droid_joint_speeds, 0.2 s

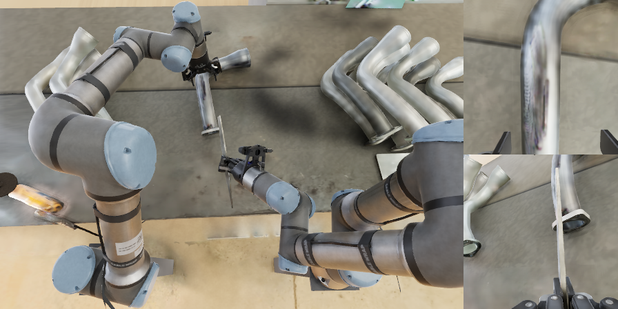R joints -10 -92 -151 18 58 65, 341 -15 162, 62 50 -61, 22 -85 -47, 6. L joints -103 -124 -71 -72 85 -25, 675 64 163, 3 -9 -100, 19 -98 10, 87. Camera 1 -22 970, 40 -2 -91, -2 -100 2

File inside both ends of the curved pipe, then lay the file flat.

[0.00, -0.01, 0.00, 0.00, -0.01, 0.03, 1.00, -0.01, -0.08, 0.11, -0.07, 0.07, 0.00, 0.00]
